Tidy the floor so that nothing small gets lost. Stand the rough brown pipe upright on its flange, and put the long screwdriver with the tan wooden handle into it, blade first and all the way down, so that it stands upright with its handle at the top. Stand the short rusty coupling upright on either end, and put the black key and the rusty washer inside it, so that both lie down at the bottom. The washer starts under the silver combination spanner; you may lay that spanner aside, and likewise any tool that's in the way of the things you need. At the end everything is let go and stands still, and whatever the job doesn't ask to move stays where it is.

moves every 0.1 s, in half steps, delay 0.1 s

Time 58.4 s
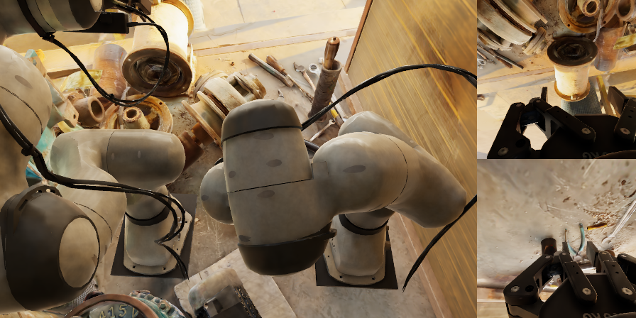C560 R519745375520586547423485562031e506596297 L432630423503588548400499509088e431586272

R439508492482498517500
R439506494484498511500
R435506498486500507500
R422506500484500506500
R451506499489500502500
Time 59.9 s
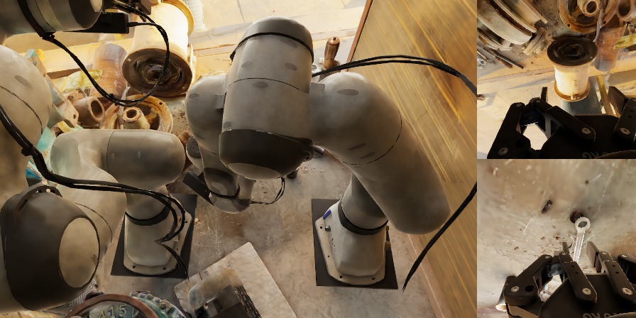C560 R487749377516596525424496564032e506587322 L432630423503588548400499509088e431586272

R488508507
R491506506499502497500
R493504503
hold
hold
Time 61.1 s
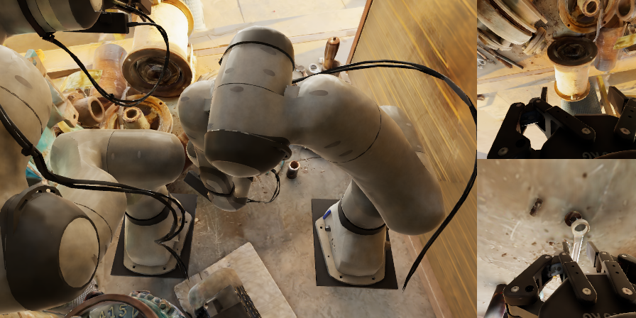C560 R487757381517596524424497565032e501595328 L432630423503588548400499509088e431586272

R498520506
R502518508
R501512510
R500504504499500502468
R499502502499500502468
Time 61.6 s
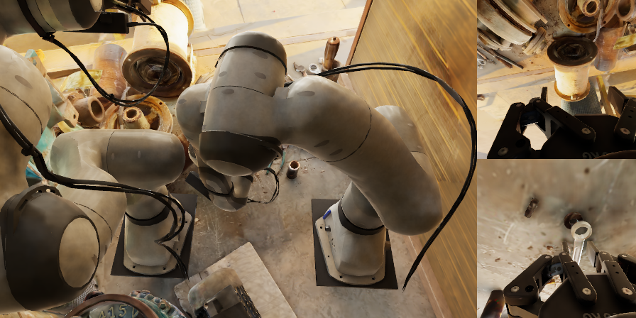C560 R487761383517596524424497565031e499599330 L432630423503588548400499509088e431586272

R498502499500498500470
R498500499500498500479
R498500499500500500486
R500500500500500500486
R500500500500500500486
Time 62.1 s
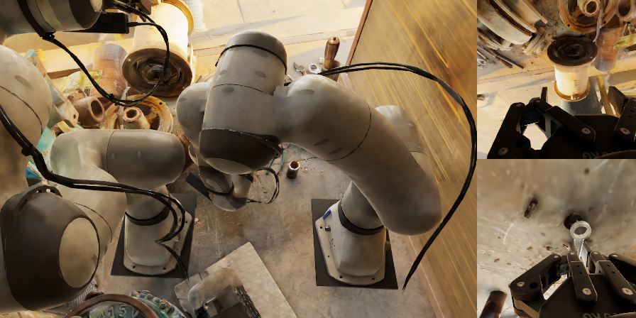C560 R487761383516596523424497565013e499599331 L432630423503588548400499509088e431586272

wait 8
R496488500
R492476497
R495478497
R501488498
R504500500
hold
hold
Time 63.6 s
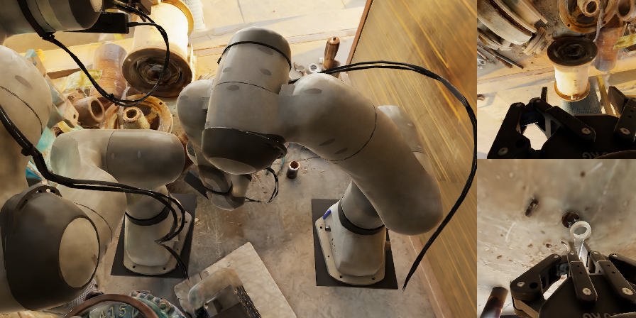C560 R486759382517596523424497565013e500596329 L432630423503588548400499509088e431586272

hold
R500490500500498500490
R499482497500494500490
R521490490500488500490
R543502485500484500490
R557514489500480500490
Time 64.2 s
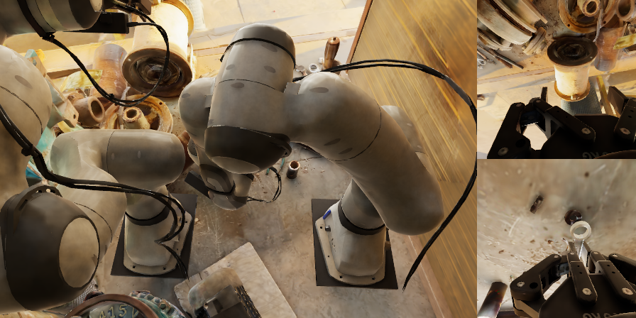C560 R488757381515596524420498560013e501595329 L432630423503588548400499509088e431586272

R548512495500482500490
R533508497499486502490
R524502503499482502490
R521500508499478502490
R517500511500482500490
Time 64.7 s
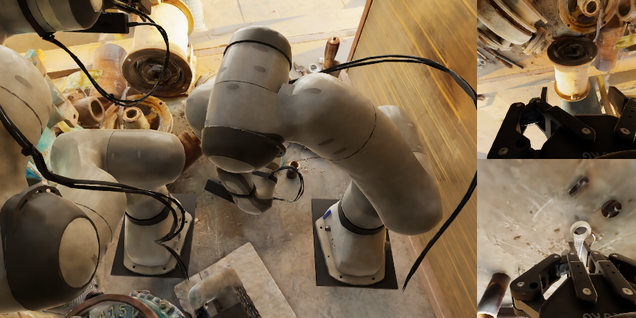C560 R498759381511596526411497546013e500597330 L432630423503588548400499509088e431586272

R509500513500482500490
R500500512500480500490
R500498512501484503490
R503504507500488500490
R502510501500490500490
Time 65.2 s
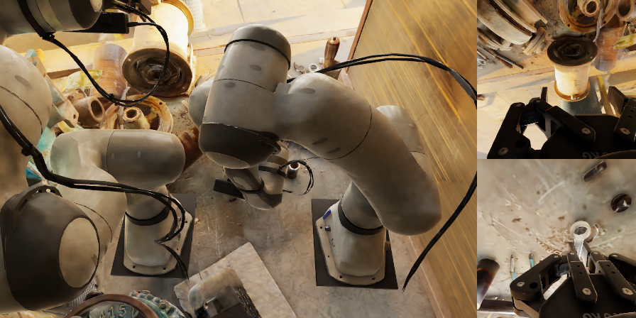C560 R499758384506596528405497531013e499598333 L432630423503588548400499509088e431586272

R497512501
R497512501
R499508497
R499504497
hold
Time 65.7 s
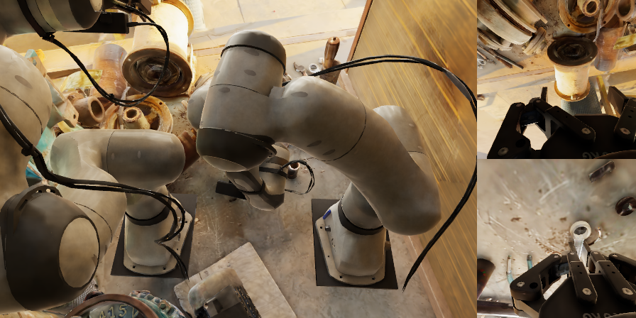C560 R499760384505596528404497528013e498601333 L432630423503588548400499509088e431586272

hold
R501500498499500502518
R501500498500500500518
R501500498500500500518
R498500499500500500511
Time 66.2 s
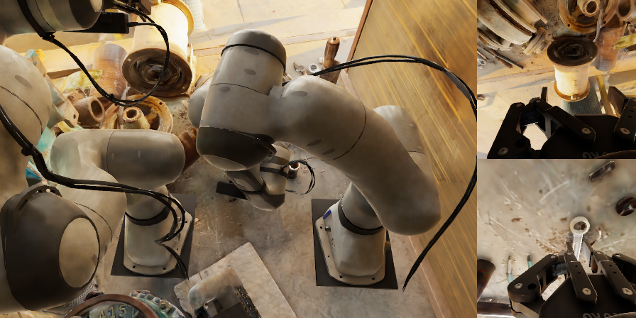C560 R499760384505596528404497528025e499600333 L432630423503588548400499509088e431586272

R498486496
R498472492497502501500
R493466477491512503505
R489472469486520507505
R474482459480524509500
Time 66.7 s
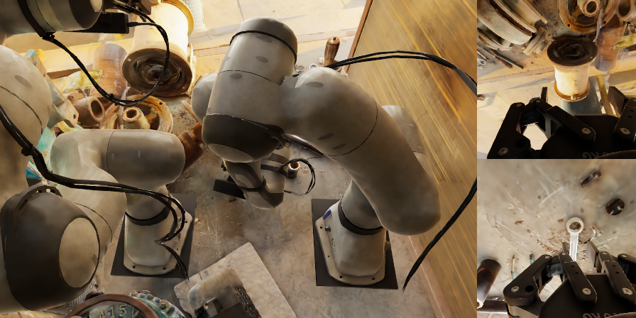C560 R498756381504597525406496534034e502594334 L432630423503588548400499509088e431586272

R465486454479524508500
R474490467485514505500
R474488478490514505500
R474488481490516505500
R465484477487516506500
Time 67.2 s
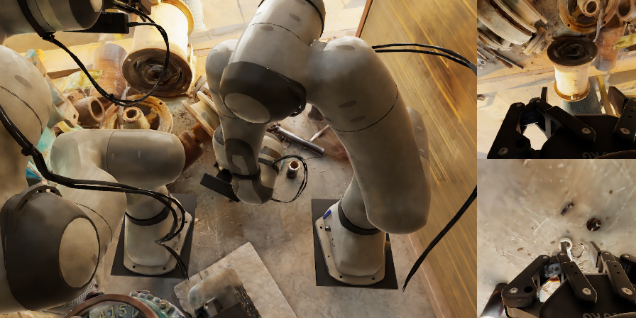C560 R491752373501599511414495550037e511586344 L432630423503588548400499509088e431586272

R480486490492510502500
R485492493493510503500
R484494492492510505500
R481492497491510503500
R488492504492508502500
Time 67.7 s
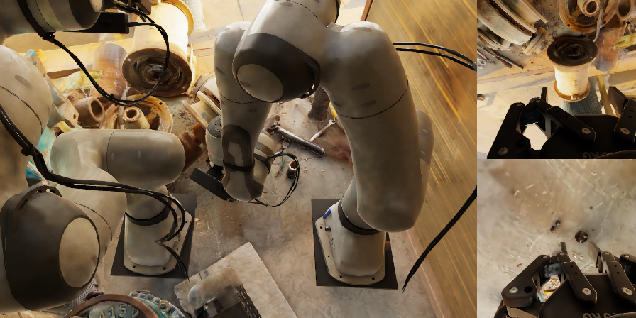C560 R485750370498600504420496559037e516583349 L432630423503588548400499509088e431586272

R486492496493508503500
R488494492493506503500
R491500499492510502500
R491504503489514502500
R491506503492510502500
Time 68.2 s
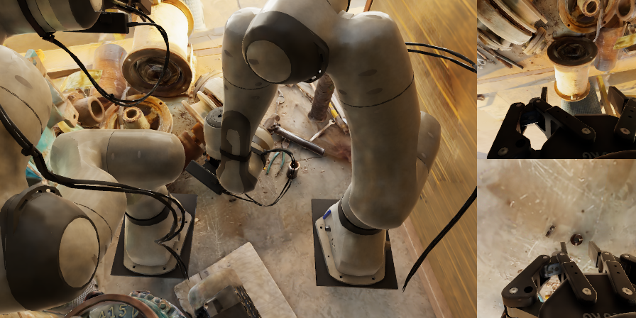C560 R482749370496600498425499566037e521583355 L432630423503588548400499509088e431586272

R497504498
R499500494
R499498494
hold
hold
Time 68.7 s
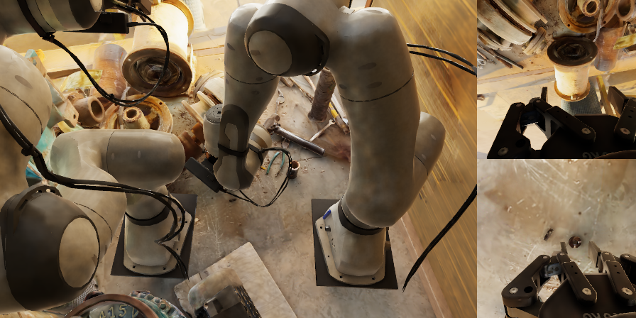C560 R481749370496600495427500568037e522584359 L432630423503588548400499509088e431586272

R501528506
R501552510
R497552512
R495540508
R496524507
R500522504
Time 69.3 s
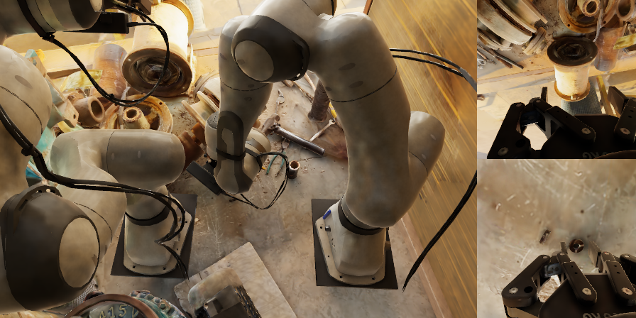C560 R481758372496600495427501568037e517591363 L432630423503588548400499509088e431586272

R500520504
R498512503
R498506503502502501463
R499506502502502501463
R500504500500500500465
